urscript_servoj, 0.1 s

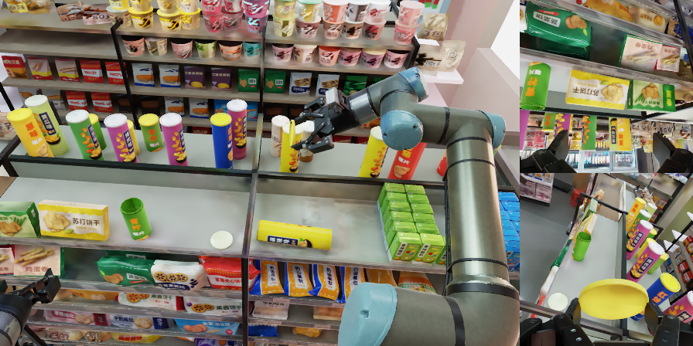R joints 78 -62 44 -76 -38 69, 744 -111 370, 21 77 -60, 93 2 36, 70. L joints 89 -120 145 -177 -75 -8, 422 495 207, 85 26 -46, -29 96 -1, 88. Camera 2 6 939, 72 -3 -69, -1 -100 3
servoj([1.3559, -1.0792, 0.7710, -1.3330, -0.6593, 1.1977]) # right
rq_move(52) # right
servoj([1.5519, -2.0926, 2.5265, -3.0948, -1.3018, -0.1459]) # left
rq_move(0) # left

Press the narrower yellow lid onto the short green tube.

rq_move(109) # right
servoj([1.5633, -2.0931, 2.5311, -3.0951, -1.3104, -0.1292]) # left
